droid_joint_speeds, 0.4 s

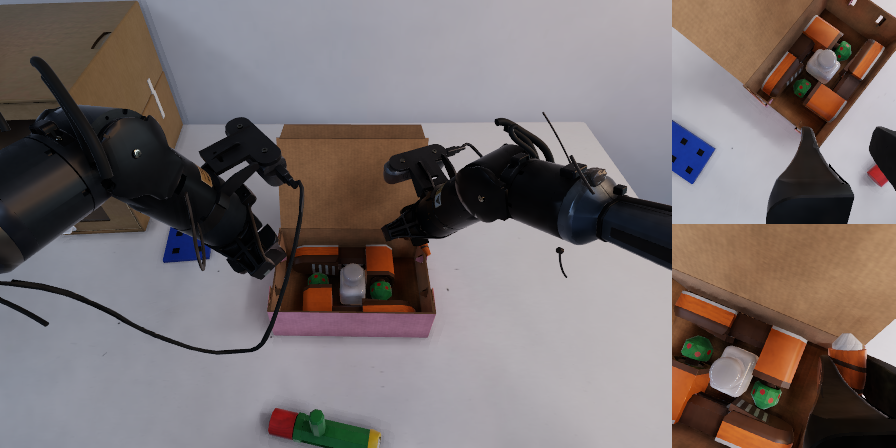R joints 28 98 -74 -2 36 9, 396 -82 120, 47 20 -86, 38 -92 0, 21. L joints -29 81 -73 -9 59 32, 303 120 208, 32 -33 -89, -80 -60 -6, 45. Camera 10 31 575, 65 1 -76, -1 -100 -1

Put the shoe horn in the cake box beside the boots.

[0.10, 0.11, -0.12, 0.03, 0.02, -0.04, 0.90, -0.01, 0.00, 0.01, 0.00, 0.00, -0.01, 0.53]
